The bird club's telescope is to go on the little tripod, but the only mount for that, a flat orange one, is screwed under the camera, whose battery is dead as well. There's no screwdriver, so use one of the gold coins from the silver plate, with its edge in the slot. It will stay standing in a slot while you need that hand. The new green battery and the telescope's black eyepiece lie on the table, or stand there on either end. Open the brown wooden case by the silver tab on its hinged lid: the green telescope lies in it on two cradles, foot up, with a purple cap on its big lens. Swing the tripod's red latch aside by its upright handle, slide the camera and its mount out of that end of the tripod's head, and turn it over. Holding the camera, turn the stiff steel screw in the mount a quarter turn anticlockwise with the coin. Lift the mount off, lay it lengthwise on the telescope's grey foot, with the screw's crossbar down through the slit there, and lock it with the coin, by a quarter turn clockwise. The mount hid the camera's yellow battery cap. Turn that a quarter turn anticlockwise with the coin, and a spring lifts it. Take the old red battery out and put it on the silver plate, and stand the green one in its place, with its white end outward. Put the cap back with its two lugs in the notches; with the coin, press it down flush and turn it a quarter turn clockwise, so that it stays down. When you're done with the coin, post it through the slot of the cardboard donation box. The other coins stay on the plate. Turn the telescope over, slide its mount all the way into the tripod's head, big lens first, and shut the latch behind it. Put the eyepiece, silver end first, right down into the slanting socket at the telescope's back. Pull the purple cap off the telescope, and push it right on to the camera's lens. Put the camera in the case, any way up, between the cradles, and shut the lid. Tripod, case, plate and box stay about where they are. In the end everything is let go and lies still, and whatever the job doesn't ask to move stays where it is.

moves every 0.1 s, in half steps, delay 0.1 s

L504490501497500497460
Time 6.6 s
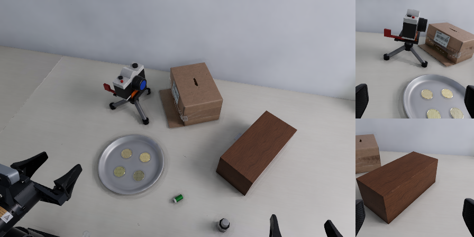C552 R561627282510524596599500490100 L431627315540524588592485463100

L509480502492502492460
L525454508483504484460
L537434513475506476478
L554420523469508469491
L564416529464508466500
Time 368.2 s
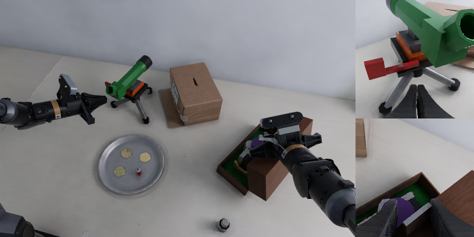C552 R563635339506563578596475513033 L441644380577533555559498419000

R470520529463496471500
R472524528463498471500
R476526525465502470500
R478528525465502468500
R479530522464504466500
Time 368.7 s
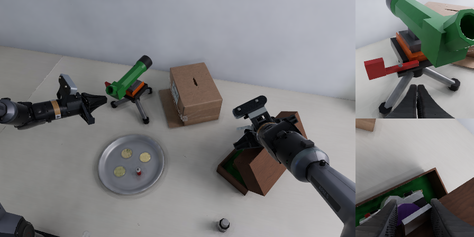C552 R557641346517579560587460528033 L441644380577533555559498419000

R480532520466504468500
R482534517465502468500
R483536515465500470500
R485540514462496473500
R487540512461494477500
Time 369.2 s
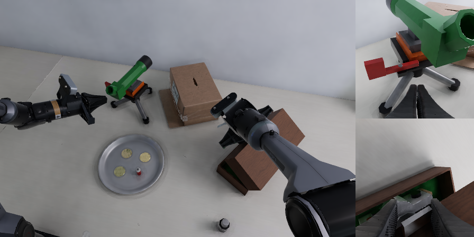C552 R552650350535585539576450541033 L441644380577533555559498419000

R491528505472496487500
R490524501475496492505
R490522501478496496505
R490522503481496497500
R492514500485498498500
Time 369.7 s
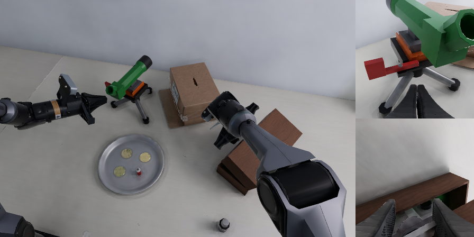C552 R550657353541588525568452556037 L441644380577533555559498419000

R495510497487500499500
R495508497490500501500
R498508499490500501500
R498508499490500503500
R498502499492502502500
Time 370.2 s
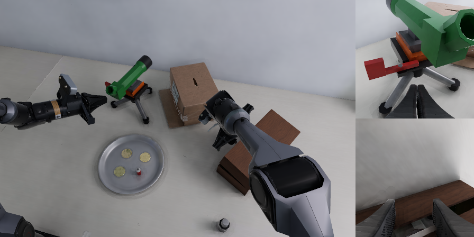C552 R549661354541589520565456562038 L441644380577533555559498419000

R498502499494502502500
R499502498494502502500
hold
R501496496
R501492496499506502500
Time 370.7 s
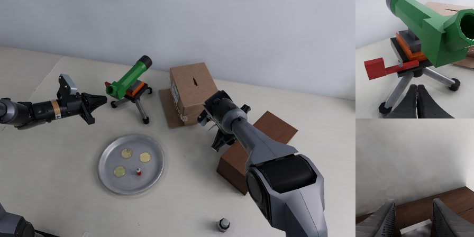C552 R548663354540590517563459566038 L441644380577533555559498419000

R503490495499506502500
R503490495499506502500
R503490495498506501500
R503490497500506500500
R503492497501506502500
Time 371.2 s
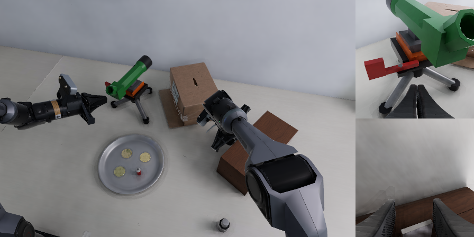C552 R548663354540590517564460566038 L441644380577533555559498419000

R503492497501506502500
R503492497
R503492497
R503492497
R503492497
R503492497
R503492497
R504492499
R502494501
R502494501
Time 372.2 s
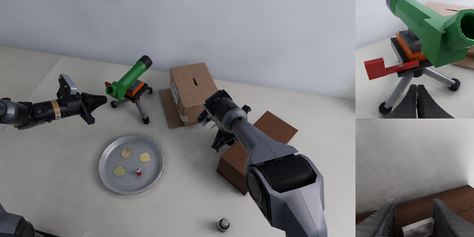C552 R548663353540590515564460565038 L441644380577533555559498419000

R501492502
R500494500
R500494500
R501494502
R501494502
R502494499
R502494499
R502494499
R502496499
R496488499502502501505
R489484497504500501505
R484468494509500502500
R477456492513500501500
R467444486516498504500
R460438484518496506500
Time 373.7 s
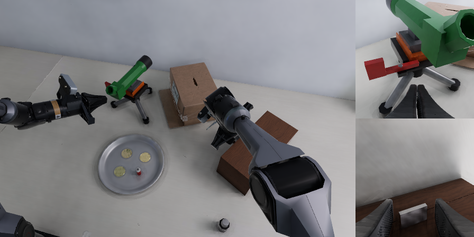C552 R547657352539590518567458562042 L441644380577533555559498419000

R449430470520492511500
R438428463523490517500
R427428445521488525500
R422434432521488532500
R428452426515488533500
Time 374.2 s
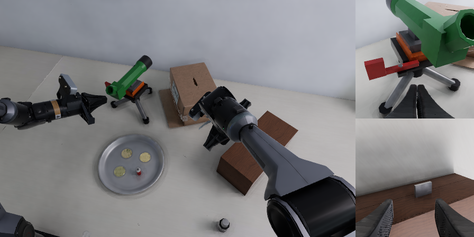C552 R538643344529590531568457559042 L441644380577533555559498419000

R439468425512490530500
R449480433509492527500
R459492430505496526500
R463502425503498528500
R466506426501498527500
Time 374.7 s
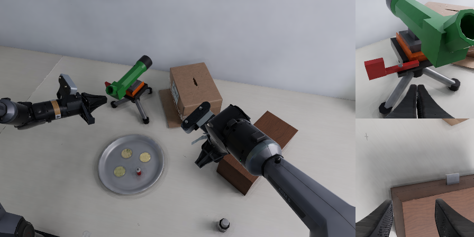C552 R528636328511592538573467560042 L441644380577533555559498419000

R474514424498498525500
R479520423498500525500
R486522423496502524500
R494526425496502522500
R501530427495504520500
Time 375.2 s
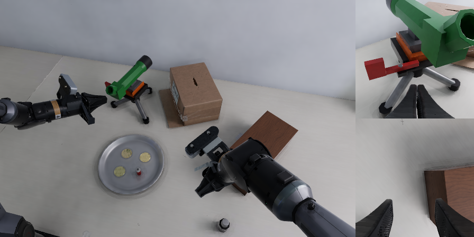C552 R526639311496594535579481559042 L441644380577533555559498419000

R506532430494504518500
R511534433494504516500
R515532438496504516500
R515530446497504513500
R509520464498502509500
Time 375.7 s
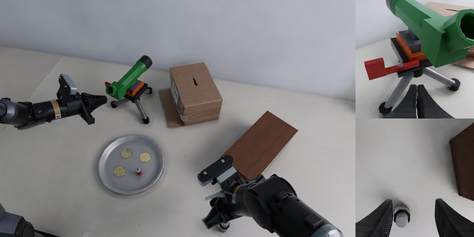C552 R529646294486595530583495555042 L441644380577533555559498419000

R507516473500502506500
R507514480502502506500
R507516480502502506500
R506514482
R505512486501500504500
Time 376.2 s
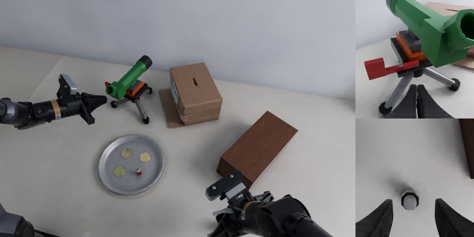C552 R531649289484595528584498553042 L441644380577533555559498419000

R504510491
R504508491501500504500
R504508491
R503510489501500502500
R501508496
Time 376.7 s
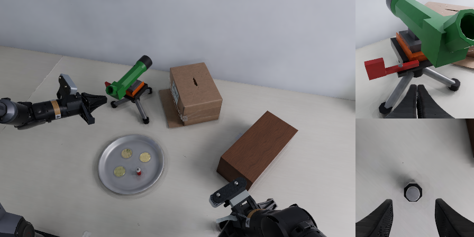C552 R532650286482595527585501553042 L441644380577533555559498419000

R500504500
hold
hold
hold
hold
R497506503502500501494
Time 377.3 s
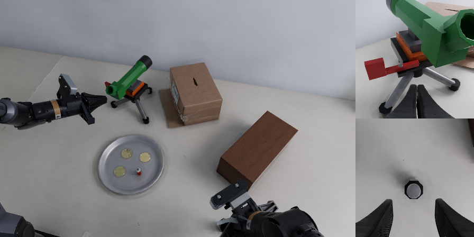C552 R532651285482595527585501552042 L441644380577533555559498419000

R495510503502498501494
R493520506500498500494
R490530511
R494526508
R493526506
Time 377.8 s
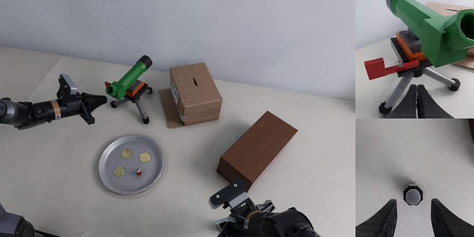C552 R531654287482594529585501552034 L441644380577533555559498419000

R493526504
R493526504
R493522504
R494520502
R494520500
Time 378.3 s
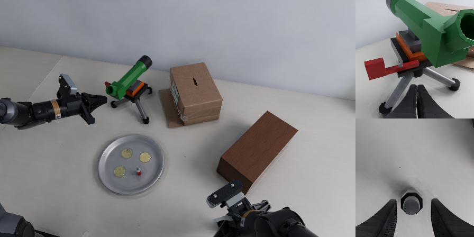C552 R531658288482594529586501552034 L441644380577533555559498419000

R496520499
R495518497
R497516497
R497512497
R497508497
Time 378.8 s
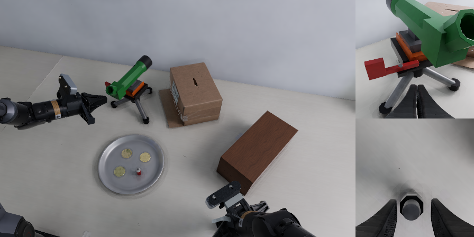C552 R531660289482594529586501552034 L441644380577533555559498419000

R497506497
R497506497
R497506497
R497506497
R497504497
hold
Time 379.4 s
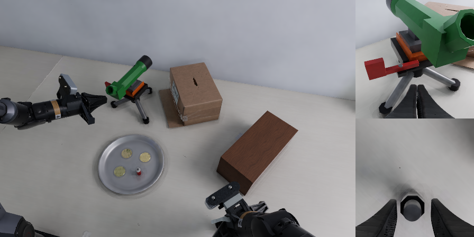C552 R530661288482594528585501552034 L441644380577533555559498419000

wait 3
R502504499
R504506501500502500500
R504506499
R502506499
hold
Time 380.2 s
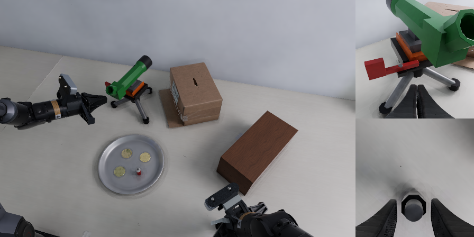C552 R530662288482594528585501553034 L441644380577533555559498419000

hold
R500500500500500500494
R502500499500500500494
R502500499500500500488
R500500500500500500488
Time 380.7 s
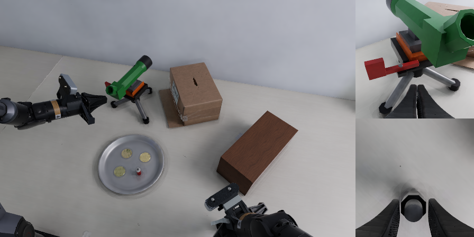C552 R530662288482594528585501553026 L441644380577533555559498419000

R500500500500500500488
R502500499500500500489
R502500499500500500490
R502500499500500500494
R502500499500500500494
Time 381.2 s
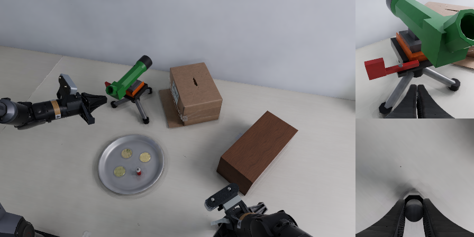C552 R530662288482594528585501553018 L441644380577533555559498419000

R502500499500502500494
R502500499500502500504
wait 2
R502490499 L495490491502496501540
R502482499 L489482480502490501540
R498466499499504502500 L484466455505484503537
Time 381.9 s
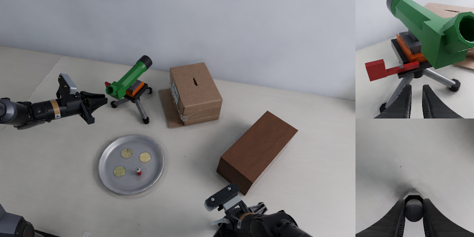C552 R530662288482594528585501553018 L440643380576532556559499420020

R494450502498506507500 L482456432507478504518
R485450506495510512500 L498456422510482506506
R481458507494516516500 L515460424510490508500
R479466508492518517500 L525468429510496506500
R475470509491520521500 L537472430510502506500
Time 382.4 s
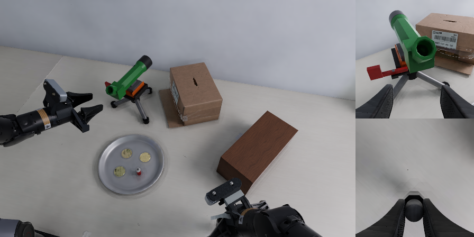C552 R528655288478594526587507548018 L439633367568530566568507427048

R472470512490522523500 L547474429512508505500
R470472512490524523500 L550476433512510505500
R468472513490522523500 L553478434512514505500
R468472513488522526500 L555480434511518503500
R468472513488522526500 L557482433511520503500
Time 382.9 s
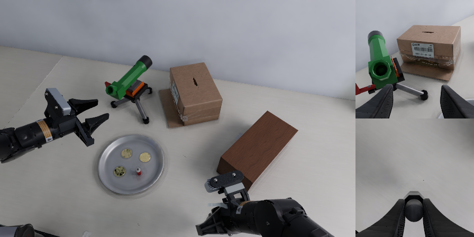C552 R522650290468592524591523534018 L449625353572526565563517424048

R467468515488520526500 L556482431513522503500
R465466518488520526500 L558480429515522502500
R467466517488520526500 L556480431515524502500
R465464518489520528500 L555480427515526500500
R466462519487518530500 L555480425516526500500
